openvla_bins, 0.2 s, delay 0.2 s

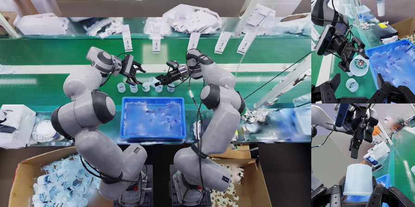R -8 -133 1189, -90 38 -22, -38 -39 84, 56. L -77 -162 1145, 80 32 50, -22 94 -25, 80. Camera 1220, 1 -46 -89

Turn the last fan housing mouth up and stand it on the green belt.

128 128 129 129 128 128 45 141 132 135 128 128 129 228
